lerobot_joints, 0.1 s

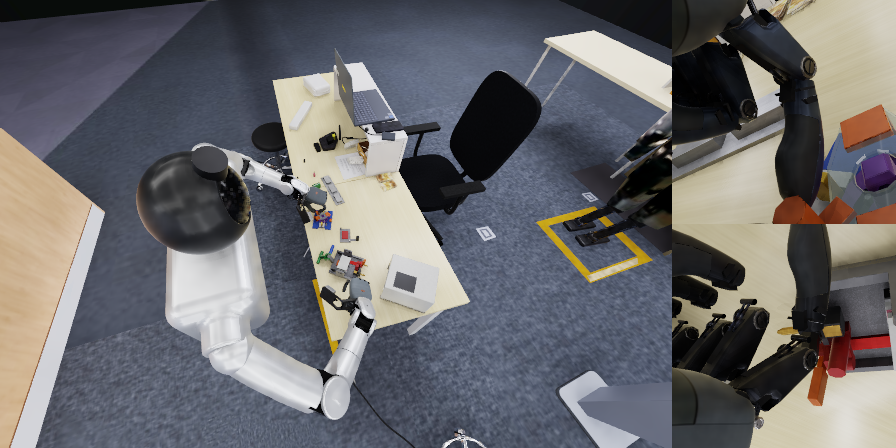R joints -42 -34 67 -82 30 26 -29, 322 -159 71, -31 13 -94, 40 92 0, 38, tips 22 90 51, 6 152 132, -22 87 78, -43 102 82, -63 120 75. L joints -15 41 -43 -94 -39 -20 10, 352 291 44, 1 2 -100, -94 35 0, 10, tips 20 -60 64, 13 -124 130, -18 -101 59, -38 -117 63, -56 -130 67. Camera 177 -462 1081, 19 52 -83, 94 -34 0
{"right_j1.pos": -42.2, "right_j2.pos": -33.9, "right_j3.pos": 67.4, "right_j4.pos": -82.3, "right_j5.pos": 30.2, "right_j6.pos": 25.8, "right_j7.pos": -28.8, "right_grip.pos": 37, "right_thumb_x.pos": 21.8, "right_thumb_y.pos": 89.6, "right_thumb_z.pos": 50.5, "right_index_x.pos": 6.5, "right_index_y.pos": 151.7, "right_index_z.pos": 132.5, "right_middle_x.pos": -22.4, "right_middle_y.pos": 86.5, "right_middle_z.pos": 78.2, "right_ring_x.pos": -43.2, "right_ring_y.pos": 102.2, "right_ring_z.pos": 81.5, "right_little_x.pos": -62.8, "right_little_y.pos": 119.5, "right_little_z.pos": 75.4, "left_j1.pos": -15.3, "left_j2.pos": 41.2, "left_j3.pos": -42.6, "left_j4.pos": -93.7, "left_j5.pos": -39.2, "left_j6.pos": -20.1, "left_j7.pos": 9.6, "left_grip.pos": 10, "left_thumb_x.pos": 20.5, "left_thumb_y.pos": -60.4, "left_thumb_z.pos": 64.3, "left_index_x.pos": 13.2, "left_index_y.pos": -124.1, "left_index_z.pos": 130.3, "left_middle_x.pos": -18.1, "left_middle_y.pos": -101.5, "left_middle_z.pos": 58.8, "left_ring_x.pos": -37.5, "left_ring_y.pos": -117.3, "left_ring_z.pos": 63.5, "left_little_x.pos": -55.6, "left_little_y.pos": -129.6, "left_little_z.pos": 67.2}

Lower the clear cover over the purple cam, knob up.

{"right_j1.pos": -42.2, "right_j2.pos": -33.9, "right_j3.pos": 67.4, "right_j4.pos": -82.3, "right_j5.pos": 30.2, "right_j6.pos": 25.8, "right_j7.pos": -28.8, "right_grip.pos": 39, "right_thumb_x.pos": 21.8, "right_thumb_y.pos": 90.0, "right_thumb_z.pos": 50.3, "right_index_x.pos": 6.5, "right_index_y.pos": 151.6, "right_index_z.pos": 132.5, "right_middle_x.pos": -22.4, "right_middle_y.pos": 86.5, "right_middle_z.pos": 78.1, "right_ring_x.pos": -43.2, "right_ring_y.pos": 102.2, "right_ring_z.pos": 81.5, "right_little_x.pos": -62.8, "right_little_y.pos": 119.5, "right_little_z.pos": 75.3, "left_j1.pos": -15.3, "left_j2.pos": 40.7, "left_j3.pos": -43.0, "left_j4.pos": -92.8, "left_j5.pos": -39.7, "left_j6.pos": -19.5, "left_j7.pos": 9.2, "left_grip.pos": 0, "left_thumb_x.pos": 20.5, "left_thumb_y.pos": -60.4, "left_thumb_z.pos": 64.2, "left_index_x.pos": 13.3, "left_index_y.pos": -124.5, "left_index_z.pos": 130.6, "left_middle_x.pos": -18.1, "left_middle_y.pos": -101.5, "left_middle_z.pos": 58.8, "left_ring_x.pos": -37.5, "left_ring_y.pos": -117.3, "left_ring_z.pos": 63.5, "left_little_x.pos": -55.6, "left_little_y.pos": -129.6, "left_little_z.pos": 67.2}
